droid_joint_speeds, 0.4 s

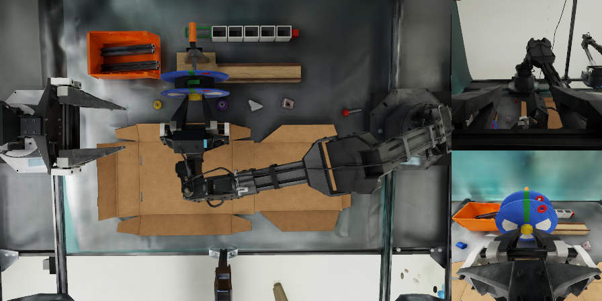R joints 14 52 -28 -66 94 115, 63 64 102, 94 0 -34, 1 -100 3, 30. L joints 0 -55 64 -1 -9 1, -4 177 328, -2 -100 1, -100 2 0, 54. Camera -22 5 864, -3 -1 -100, 0 -100 1

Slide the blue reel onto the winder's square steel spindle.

[0.00, 0.01, -0.01, 0.00, 0.01, -0.01, 1.00, 0.00, 0.00, 0.00, 0.00, 0.00, 0.00, 0.00]
